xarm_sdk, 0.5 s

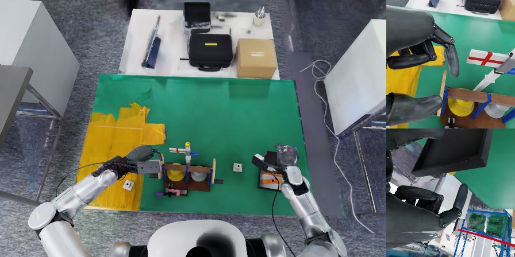R 467 -390 154, 37 -8 -93, 91 -18 38, 65, tips 86 120 78, 42 149 148, 26 99 68, 2 107 71, -20 113 68. L 398 144 275, -18 -64 -74, -84 49 -22, 30, tips 51 -124 91, 6 -131 147, -8 -97 68, -29 -99 69, -49 -98 67. Camera 79 14 1326, 41 -2 -91, -3 -100 1
right.set_servo_cartesian([467.5, -390.2, 154.3, 157.8, 0.1, 78.7])
right.set_gripper_position(535)
right.move_thumb(85.9, 120.0, 78.1)
right.move_index(42.0, 149.5, 148.2)
right.move_middle(25.9, 99.3, 68.4)
right.move_ring(1.6, 106.7, 71.3)
right.move_little(-20.4, 113.0, 67.7)
left.set_servo_cartesian([398.3, 143.9, 274.9, -163.3, -38.9, -130.9])
left.set_gripper_position(270)
left.move_thumb(51.1, -124.3, 90.6)
left.move_index(5.9, -131.1, 147.3)
left.move_middle(-8.4, -96.7, 67.9)
left.move_ring(-29.4, -99.5, 69.5)
left.move_little(-49.3, -97.6, 67.4)

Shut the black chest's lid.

right.set_servo_cartesian([433.8, -382.1, 125.9, 158.1, 0.0, 78.5])
right.set_gripper_position(577)
right.move_thumb(85.8, 120.1, 78.1)
right.move_index(42.0, 149.3, 148.2)
left.set_servo_cartesian([398.3, 144.0, 274.8, -163.4, -38.9, -130.9])
left.set_gripper_position(305)
left.move_thumb(51.0, -124.3, 90.6)
left.move_index(5.9, -131.0, 147.2)
